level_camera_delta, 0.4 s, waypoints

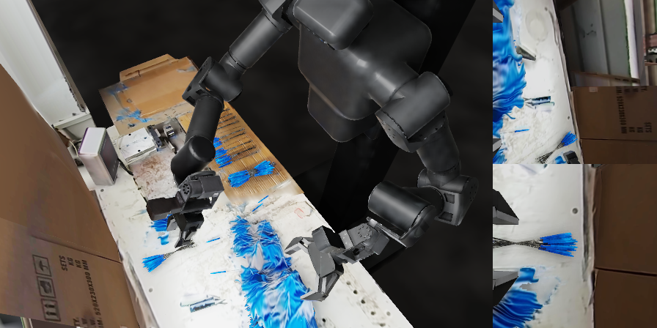R -196 1029 481, -42 88 -21, -47 -1 88, 50. L 102 909 320, -79 57 -23, -26 1 96, 107. Camera 1124, 0 82 58, 100 0 0

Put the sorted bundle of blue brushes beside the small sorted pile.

R502491500499499500501
